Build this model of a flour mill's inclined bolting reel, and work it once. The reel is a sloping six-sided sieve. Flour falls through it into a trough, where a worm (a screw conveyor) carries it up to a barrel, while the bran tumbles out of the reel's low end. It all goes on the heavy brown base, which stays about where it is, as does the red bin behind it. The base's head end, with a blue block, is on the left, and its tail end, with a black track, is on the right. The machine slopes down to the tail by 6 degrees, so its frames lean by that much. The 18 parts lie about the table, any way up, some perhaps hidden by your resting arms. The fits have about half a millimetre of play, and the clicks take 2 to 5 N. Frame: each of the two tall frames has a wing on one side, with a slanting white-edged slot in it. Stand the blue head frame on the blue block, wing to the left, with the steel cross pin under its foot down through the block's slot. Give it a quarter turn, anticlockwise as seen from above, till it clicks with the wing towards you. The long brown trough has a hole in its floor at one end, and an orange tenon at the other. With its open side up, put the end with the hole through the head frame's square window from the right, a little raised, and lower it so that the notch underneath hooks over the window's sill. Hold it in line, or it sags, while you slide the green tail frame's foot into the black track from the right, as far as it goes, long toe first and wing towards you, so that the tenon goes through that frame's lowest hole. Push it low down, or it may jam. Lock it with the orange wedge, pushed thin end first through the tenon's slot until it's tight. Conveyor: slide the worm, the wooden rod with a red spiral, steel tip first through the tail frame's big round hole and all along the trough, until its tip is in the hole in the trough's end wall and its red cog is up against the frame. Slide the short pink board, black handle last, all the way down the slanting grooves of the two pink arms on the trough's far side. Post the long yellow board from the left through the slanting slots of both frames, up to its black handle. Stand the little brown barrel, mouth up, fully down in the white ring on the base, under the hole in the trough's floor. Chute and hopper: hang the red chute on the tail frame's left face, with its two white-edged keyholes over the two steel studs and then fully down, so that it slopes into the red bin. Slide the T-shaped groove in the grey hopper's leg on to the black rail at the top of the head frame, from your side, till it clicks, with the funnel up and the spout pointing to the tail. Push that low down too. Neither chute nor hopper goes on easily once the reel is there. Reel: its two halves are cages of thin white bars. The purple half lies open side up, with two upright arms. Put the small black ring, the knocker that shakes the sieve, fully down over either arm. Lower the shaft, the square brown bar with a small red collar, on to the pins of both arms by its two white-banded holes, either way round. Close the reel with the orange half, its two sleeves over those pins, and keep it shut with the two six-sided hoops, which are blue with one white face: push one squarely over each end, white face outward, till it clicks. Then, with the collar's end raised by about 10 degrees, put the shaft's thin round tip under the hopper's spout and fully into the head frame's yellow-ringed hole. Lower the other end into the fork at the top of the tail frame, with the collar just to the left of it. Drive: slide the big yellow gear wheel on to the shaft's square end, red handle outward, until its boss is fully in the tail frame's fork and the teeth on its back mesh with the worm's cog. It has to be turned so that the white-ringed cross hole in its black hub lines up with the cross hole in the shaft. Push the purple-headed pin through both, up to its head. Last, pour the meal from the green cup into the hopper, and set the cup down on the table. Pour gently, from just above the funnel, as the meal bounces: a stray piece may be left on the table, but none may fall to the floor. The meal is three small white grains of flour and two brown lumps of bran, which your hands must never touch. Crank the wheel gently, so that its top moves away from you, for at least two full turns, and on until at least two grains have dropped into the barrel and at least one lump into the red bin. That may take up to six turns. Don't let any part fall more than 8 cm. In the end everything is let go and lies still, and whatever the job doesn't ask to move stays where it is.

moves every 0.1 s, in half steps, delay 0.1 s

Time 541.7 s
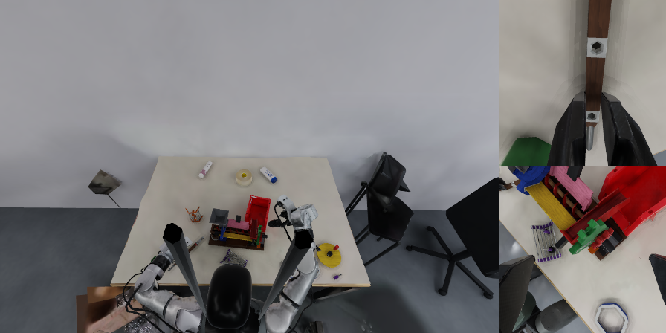C549 R526702349440577519567536565082e545674300 L415764327501600503576501435011e412700287

L504502502500502500489
L502502500500502500489
L504492500
L504482500
L502468500
L494458498
L494470498
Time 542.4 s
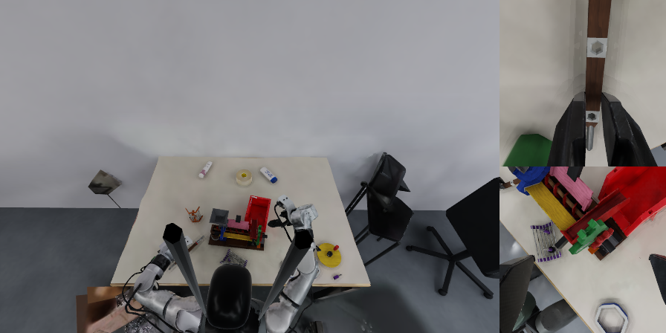C549 R526702349440577519567536565082e545674300 L416760327502600504575501434011e412699287

L494484498
L494494498
L492494500
L492494502
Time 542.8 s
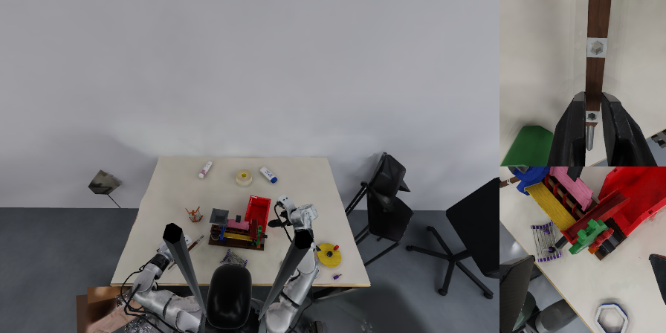C549 R526702349440577519567536565082e545674300 L416759327503600503575500434011e411698287

L492494502
L494496500
L496498500
hold
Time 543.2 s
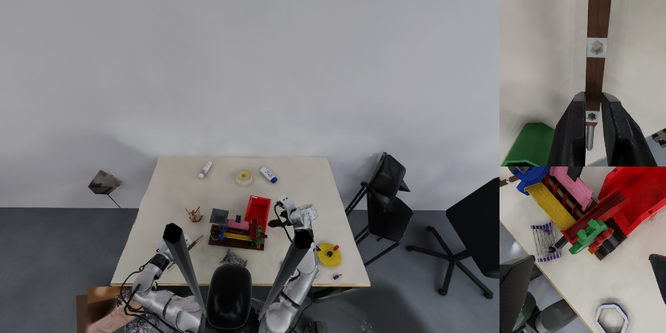C549 R526702349440577519567536565082e545674300 L416758327501600503576501435011e411698286

hold
hold
hold
L531470484498512496490
L560438467496526494490
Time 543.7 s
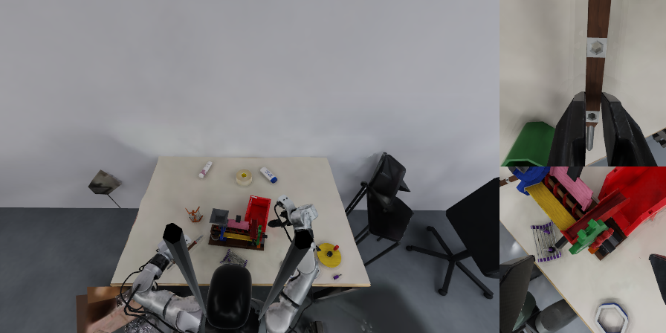C549 R526702349440577519567536565082e545674300 L416757327501600504575502434011e411696286

L576434452494534492490
L575450446490536493490
L562468451490530495490
L560474465492534494490
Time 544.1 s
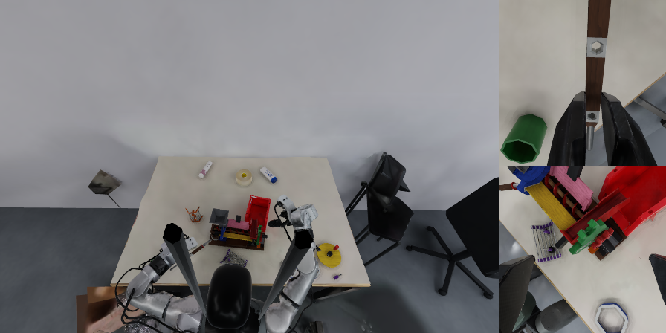C549 R526702349440577519567536565082e545674300 L427746320504600501560498420011e411691284

L561482471490538495490
L562492497496544496490
L559502515498544498490
L556508533502544500490
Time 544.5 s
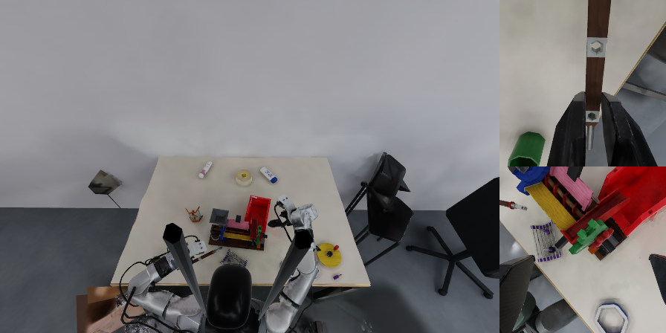C549 R526702349440577519567536565082e545674300 L439743319507600497538494408011e412691287

L550508543504544502490
L544506540504544506490
L542504534502544508490
L537500520500544508490
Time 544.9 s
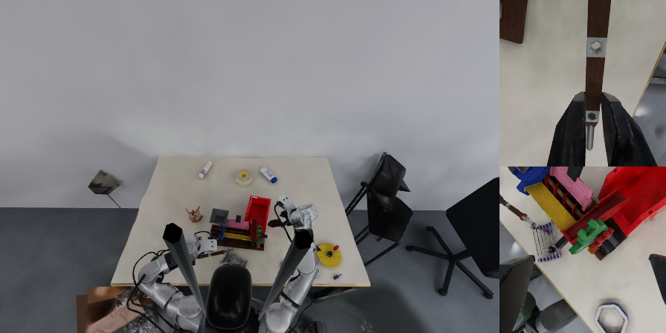C549 R526702349440577519567536565082e545674300 L447743326505600498512497401011e417693295

L533498510498544508490
L528492493496544506490
L527490481494546506490
L545490480494548504490e521478519
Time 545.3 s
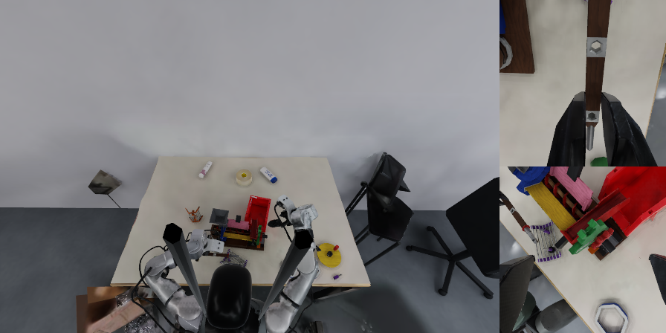C549 R526702349440577519567536565082e545674300 L452742326500600496488496401011e421692300

L565494485496548502490e538478532
L579504486496540500490
L581512488496532500490
L582508496500526500490
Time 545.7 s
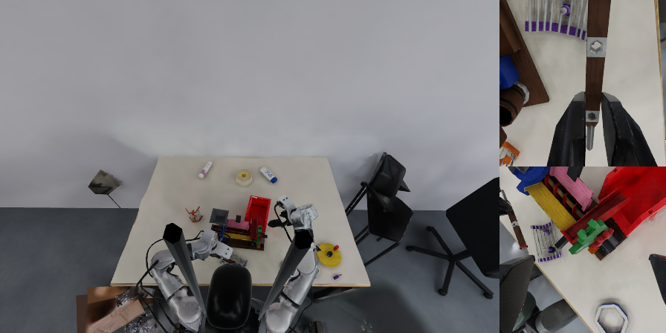C549 R526702349440577519567536565082e545674300 L464742325498600496461495408011e426689305

L554504501502516500490
L544506502504510498490
L542510502504508498490e535494516
L548510500504510498490e541494518
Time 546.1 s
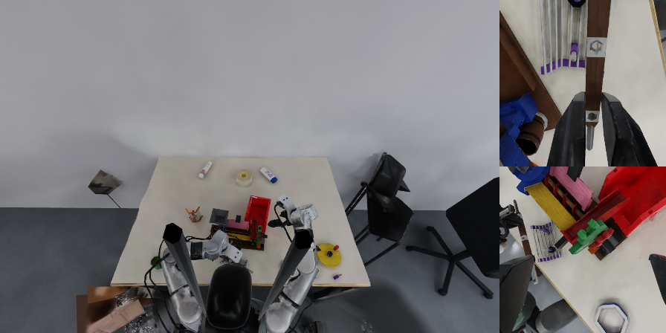C549 R526702349440577519567536565082e545674300 L474743325498600499452498412011e434690310

L540510496502506500490
L528510495500504500490
L518512497
L508514500
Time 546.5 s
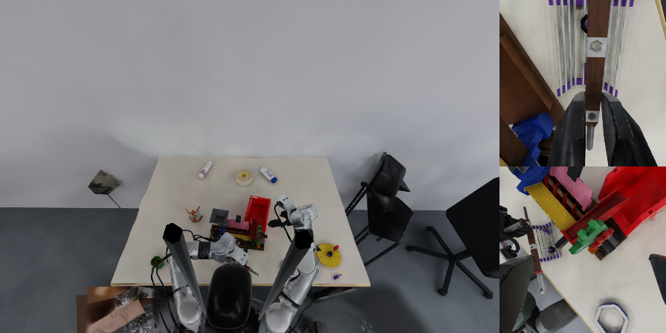C549 R526702349440577519567536565082e545674300 L478744325498600500450499413011e439690312

L506518498
L504520496
L506520498
L506518498
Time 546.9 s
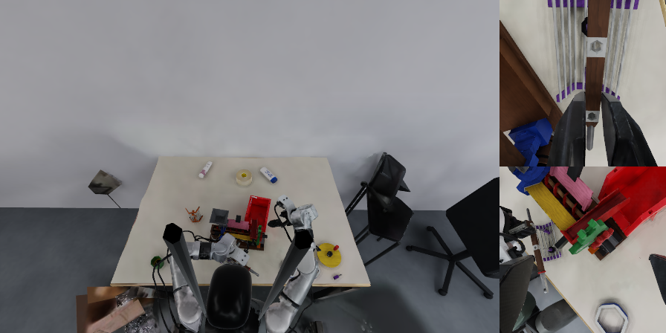C549 R526702349440577519567536565082e545674300 L479747324498600499450498413011e439692312

L506514500
L504508500
L504504500
L504502500
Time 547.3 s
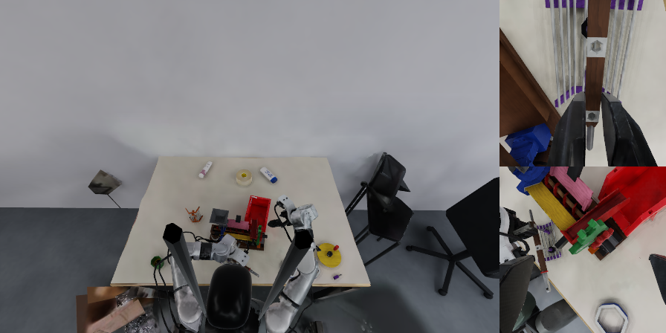C549 R526702349440577519567536565082e545674300 L479749325498600499450498413011e439693312

L504502498
L504502498
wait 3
L502504500
L502508498
L502510498500502498490
L502510500
